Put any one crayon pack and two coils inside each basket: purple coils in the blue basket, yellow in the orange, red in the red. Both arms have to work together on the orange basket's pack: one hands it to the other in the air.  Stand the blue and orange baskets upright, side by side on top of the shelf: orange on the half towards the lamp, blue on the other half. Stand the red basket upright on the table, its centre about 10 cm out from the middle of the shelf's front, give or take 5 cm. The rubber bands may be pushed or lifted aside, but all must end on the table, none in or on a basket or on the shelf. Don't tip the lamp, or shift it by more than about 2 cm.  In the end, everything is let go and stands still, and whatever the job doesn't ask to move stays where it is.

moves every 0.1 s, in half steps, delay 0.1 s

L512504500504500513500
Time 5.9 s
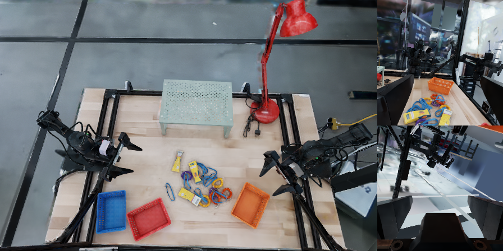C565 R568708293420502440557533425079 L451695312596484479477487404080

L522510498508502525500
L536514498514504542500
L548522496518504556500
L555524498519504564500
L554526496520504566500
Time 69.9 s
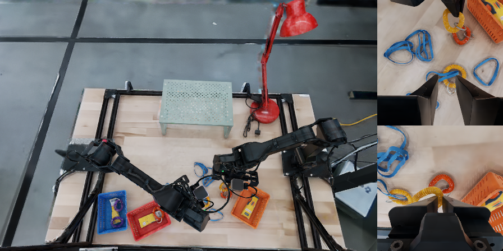C565 R542742296486592464599510486005 L509732287546584529547505412019

R599480405 L492524514504564532500
R599490405498500498495 L490524512504564532500
R575526430 L488524512504564534500
R549556453 L490524512504566534500
R521558480 L490524514504566532500
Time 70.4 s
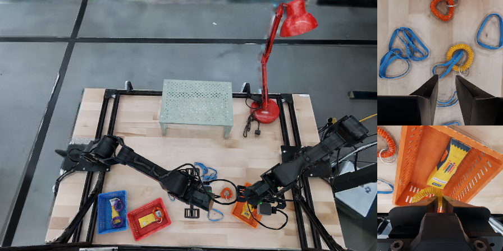C565 R562741276486592464599510486005 L507738291530595509493511401019

R507544493 L491524516504566532500
R498522500 L490524514504562532500
R500508500 L490524514504560532500
L494518509504546524500
L495512505503534516500
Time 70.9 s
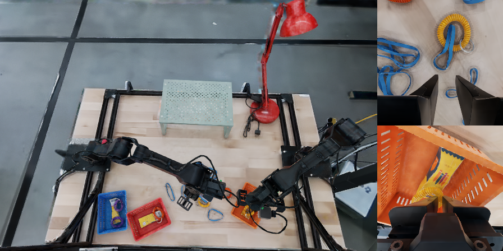C565 R564749275485592464598510486005 L504743295504600501441503419019

L496506503501516508500
L498502502501506504500
hold
hold
hold
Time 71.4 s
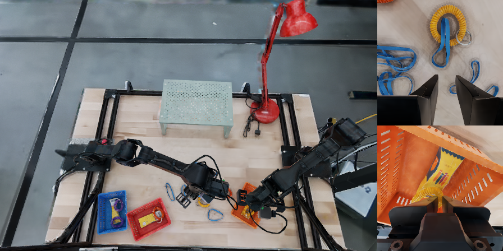C565 R564749275485592464599510486005 L504744296498600502433500426019

hold
R500498500500500500516 L506518491500506500500
R502496500500500500516 L515530483500512500500
R502472500500500500512 L513542483500512500500
R500446500 L510544488500508500500
R498436500 L505538495
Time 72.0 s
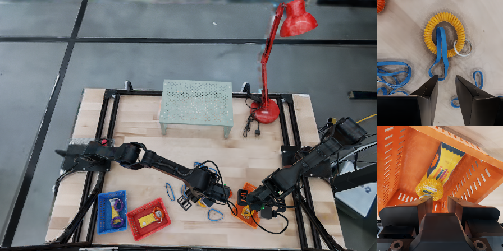C565 R564745275486592464599510486019 L506751293498600502428500431019

R500438500 L502530498
R500464500 L500516500
R500486500 L500506500
hold
hold
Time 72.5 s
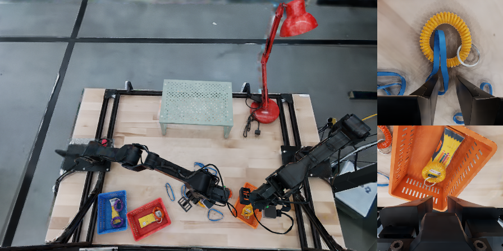C565 R564736274486592464599510486019 L506756293498600502428500431019

hold
hold
L500500500500500500481
L500500500500500500481
L500500500500500500491
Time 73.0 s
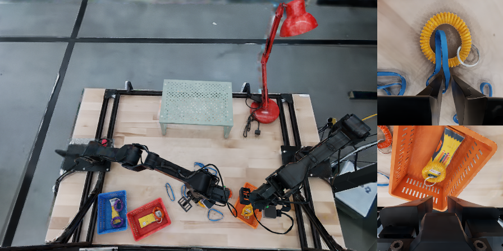C565 R564736274486592464599510486019 L506756293498600502428500431007

hold
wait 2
L495476509
L489454518
L474468549
L462496574
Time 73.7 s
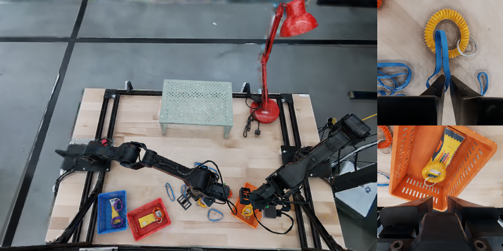C565 R564736274485592464599510486019 L505750295498600502428500431005

L470528558
L488538526
L497524505
L498510500
hold
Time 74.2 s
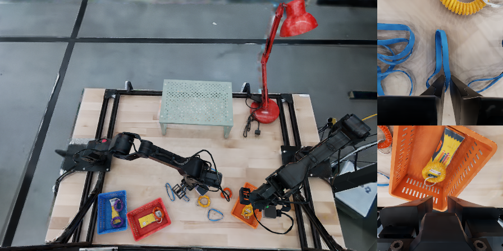C565 R564736274485592464599510486019 L500755305498600501427500431005

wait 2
R523502506500494500500 L500496500500500500540
R547502512500490500500 L500496500500500500540
R578502517500482500500 L509474496497494496540
R595502520502478500500 L515452495497488492524
R582504516502480500500 L548452485490468477511
